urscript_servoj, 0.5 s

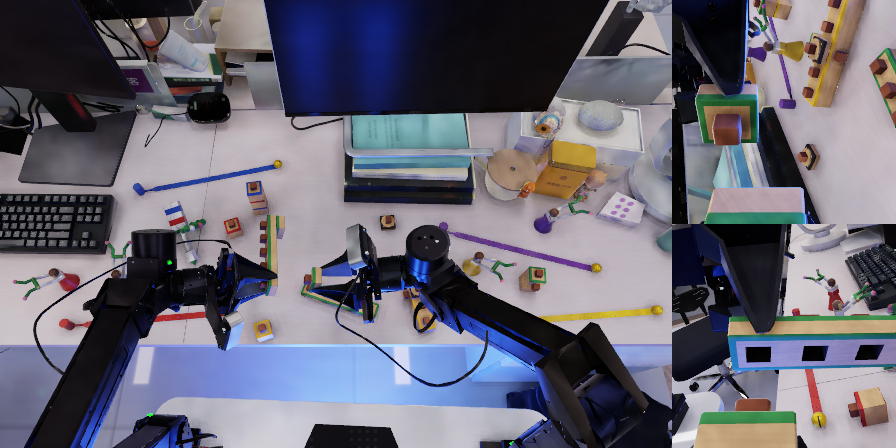R joints 34 99 49 42 -61 7, 259 59 199, -10 99 -8, 96 8 -26, 31. L joints 0 68 48 -36 63 132, 253 145 205, 21 -90 -38, -33 30 -90, 31. Camera 13 3 945, 43 4 -90, 4 -100 -3
servoj([0.5860, 1.7294, 0.8606, 0.7310, -1.0663, 0.1291]) # right
rq_move(166) # right
servoj([-0.0072, 1.1887, 0.8330, -0.6344, 1.1030, 2.2989]) # left
rq_move(165) # left

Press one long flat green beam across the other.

servoj([0.5864, 1.7294, 0.8606, 0.7465, -1.0733, 0.1306]) # right
rq_move(201) # right
servoj([-0.0389, 1.1665, 0.7967, -0.4808, 1.1572, 2.2106]) # left
rq_move(202) # left
